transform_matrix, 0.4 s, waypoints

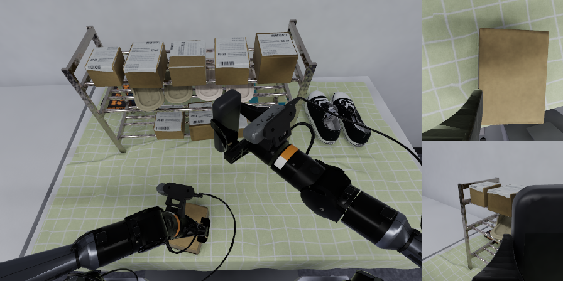R 300 -16 406, 73 69 0, 69 -73 -1, 62. L 163 95 131, 29 -15 -94, -23 -97 8, 99. Camera -5 7 749, 58 3 -82, 0 -100 -3
right matrix: 0.008 0.686 0.728 0.300 -0.007 -0.728 0.686 -0.016 1.000 -0.011 -0.001 0.406; gripper: 0.062
left matrix: 0.929 -0.230 0.291 0.163 -0.193 -0.970 -0.151 0.095 0.317 0.084 -0.945 0.131; gripper: 0.099

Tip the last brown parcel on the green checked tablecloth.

right matrix: 0.008 0.686 0.728 0.300 -0.008 -0.728 0.686 -0.016 1.000 -0.012 -0.001 0.406; gripper: 0.021
left matrix: 0.927 -0.238 0.289 0.151 -0.226 -0.971 -0.075 0.105 0.299 0.004 -0.954 0.136; gripper: 0.100
